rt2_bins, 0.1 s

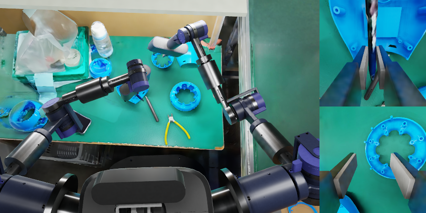R 650 -46 89, 30 30 -91, -9 -94 -34, 43. L 454 69 79, 7 8 -99, 73 -69 -1, 10. Camera -43 -41 1267, 34 0 -94, -4 -100 -1

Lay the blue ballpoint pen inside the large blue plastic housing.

0 128 128 127 128 128 128 141 128 128 128 128 128 128 255
